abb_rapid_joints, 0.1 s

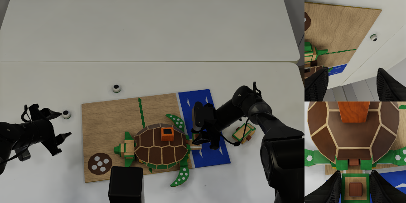R joints 9 109 -69 38 59 -107, 332 -132 103, -4 53 -84, 100 8 0, 30. L joints 8 65 -37 -50 37 -74, 294 253 187, 63 -37 -69, 75 52 41, 54. Camera -239 -34 1082, 58 3 -82, 6 -100 0
T_ROB_R: MoveAbsJ [8.6,108.7,-69.4,38.4,58.7,-107.0], vmax, fine, tool0;
T_ROB_R: g_MoveTo 30.1;
T_ROB_L: MoveAbsJ [8.1,65.0,-36.9,-49.6,36.8,-73.7], vmax, fine, tool0;
T_ROB_L: g_MoveTo 54.1;

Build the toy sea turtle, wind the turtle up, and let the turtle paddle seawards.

T_ROB_R: MoveAbsJ [9.5,109.9,-72.0,35.7,61.1,-103.5], vmax, fine, tool0;
T_ROB_R: g_MoveTo 0.0;
T_ROB_L: g_MoveTo 55.0;
